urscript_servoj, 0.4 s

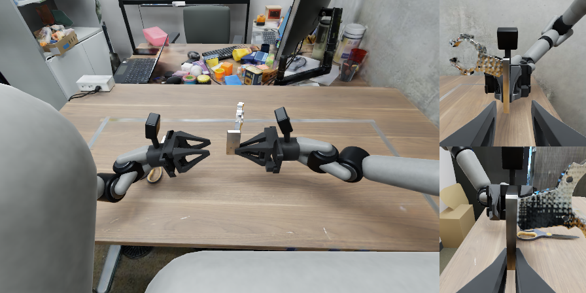R joints -38 55 -67 -103 49 -28 -45, 421 16 156, 0 100 -3, 100 0 0, 8. L joints -45 56 -85 -85 85 -55 -77, 412 97 172, -1 -97 24, -100 2 1, 33. Torso joints 678. Base. Camera 62 60 535, 70 0 -72, 1 -100 0
servoj([-0.6563, 0.9534, -1.1692, -1.7940, 0.8518, -0.4877, -0.7867]) # right
rq_move(234) # right
servoj([-0.7884, 0.9845, -1.4776, -1.4784, 1.4848, -0.9641, -1.3445]) # left
rq_move(162) # left
set_torso([0.678])
set_base([0.000, 0.000, 0.0000])

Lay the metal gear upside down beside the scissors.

servoj([-0.6523, 0.9507, -1.1654, -1.7967, 0.8583, -0.4967, -0.7860]) # right
rq_move(255) # right
servoj([-0.7734, 0.9903, -1.4564, -1.4908, 1.4703, -0.9559, -1.3329]) # left
rq_move(161) # left
set_base([0.000, 0.000, 0.0002])
